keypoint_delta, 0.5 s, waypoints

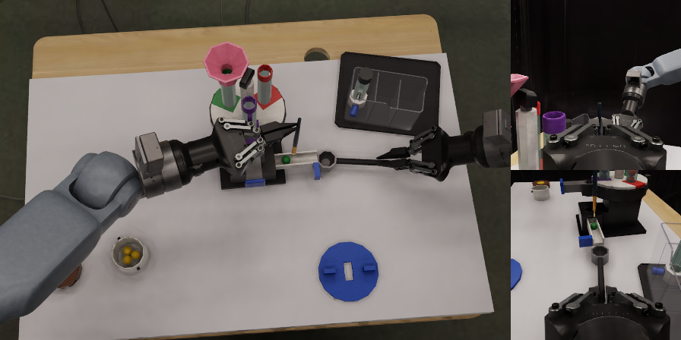R 223 1112 391, -79 60 7, 8 -1 100, 10. L 58 955 392, 93 9 35, 35 -1 -94, 5. Camera 1147, 0 95 32, 100 0 0

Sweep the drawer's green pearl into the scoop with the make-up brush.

R500500500501500510499500490 L482505499498502505501501497
